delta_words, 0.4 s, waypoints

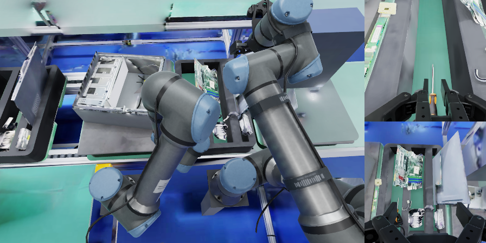R 232 562 571, -2 89 45, 100 0 5, 88. L 63 1010 534, -3 73 68, 100 0 4, 21. Camera 986, 0 88 47, 100 0 0

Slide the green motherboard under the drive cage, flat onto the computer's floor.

L left 1 up 16 close 1
